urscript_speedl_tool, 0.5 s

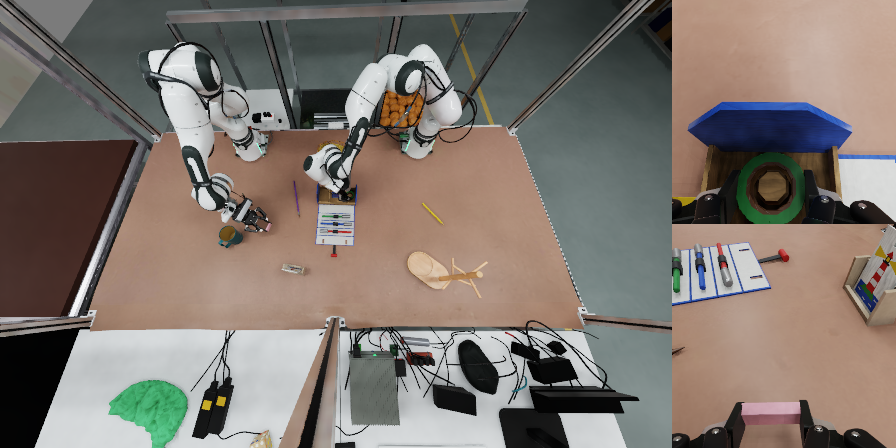R -384 976 334, 72 64 -28, -34 -2 -94, 45. L 55 1011 534, 56 83 -2, -5 1 -100, 50. Camera 1039, -2 94 33, 100 2 0

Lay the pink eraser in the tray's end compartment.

speedl(in_tool([0.022, 0.000, -0.020, 0.00, 0.00, 0.00]), a=5) # right
rq_move(242) # right
speedl(in_tool([0.000, 0.001, 0.001, 0.00, 0.00, 0.00]), a=5) # left
rq_move(226) # left
